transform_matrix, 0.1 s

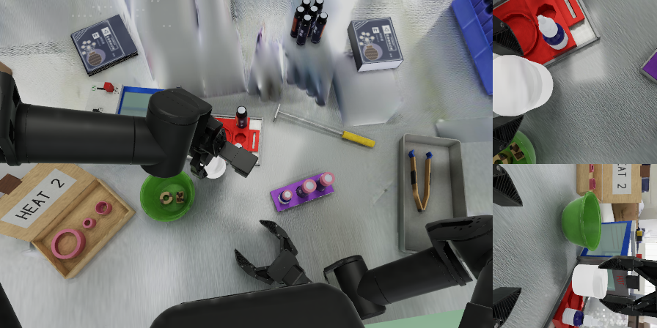R 202 -7 52, 66 67 -33, 71 -70 0, 95. L 391 81 104, 0 2 -100, -83 56 1, 73. Camera 176 -2 830, 27 -1 -96, -5 -100 0
right matrix: 0.231 0.711 0.664 0.202 0.231 -0.703 0.673 -0.007 0.945 -0.002 -0.326 0.052; gripper: 0.095
left matrix: -0.562 -0.827 -0.005 0.391 -0.827 0.562 0.017 0.081 -0.012 0.014 -1.000 0.104; gripper: 0.073

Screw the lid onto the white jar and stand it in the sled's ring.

right matrix: 0.231 0.711 0.665 0.202 0.231 -0.704 0.672 -0.007 0.945 -0.002 -0.327 0.052
left matrix: -0.418 -0.909 0.002 0.422 -0.909 0.418 0.008 0.085 -0.008 0.002 -1.000 0.106; gripper: 0.032
